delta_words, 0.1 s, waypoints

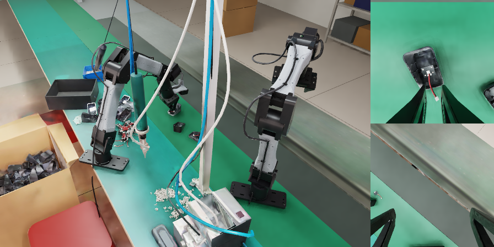R 392 553 941, 15 87 48, 95 1 -31, 98. L -63 833 1214, 19 96 21, 57 7 -82, 22. Camera 882, 0 61 79, 100 0 0

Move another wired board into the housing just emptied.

R right 0 L right 2 down 7 away 11 tipaway 2 ccw 13 tipright 6 open 1
